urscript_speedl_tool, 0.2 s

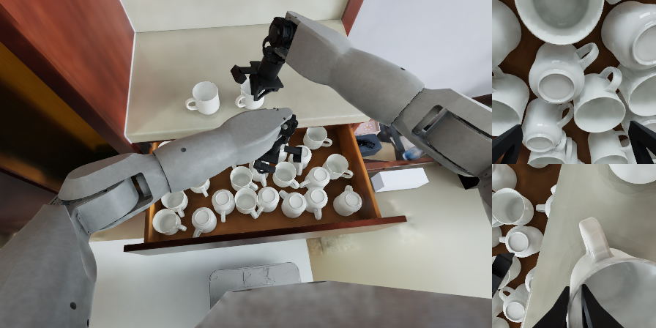R 34 606 495, -31 94 -14, -37 1 93, 10. L 61 735 339, -16 99 -4, -21 -7 -98, 88. Base. Head -6 66. Camera 897, 0 92 40, 100 0 0

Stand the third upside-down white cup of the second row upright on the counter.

speedl(in_tool([0.004, 0.018, -0.027, -0.05, 0.00, 0.00]), a=5) # right
rq_move(176) # right
speedl(in_tool([0.064, -0.049, 0.095, 0.10, -0.23, 0.12]), a=5) # left
rq_move(0) # left
set_base([0.000, 0.000, -0.01])
set_head([0.00, 0.00])
